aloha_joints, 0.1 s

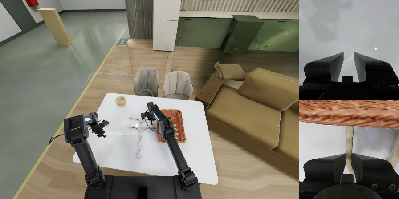R joints 20 171 144 -48 -2 -71, 548 -41 38, 22 12 -97, -97 -1 -23, 11. L joints 19 122 71 -38 0 58, 335 374 119, -2 0 -100, 62 78 -1, 21. Camera -90 -53 1052, 66 2 -75, 1 -100 -1
[0.336, 2.130, 1.231, -0.671, -0.005, 1.005, 0.24, 0.347, 2.988, 2.522, -0.839, -0.032, -1.237, 0.12]

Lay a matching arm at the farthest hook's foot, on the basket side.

[0.336, 2.130, 1.231, -0.671, -0.005, 1.005, 0.25, 0.343, 2.984, 2.518, -0.825, -0.033, -1.238, 0.00]
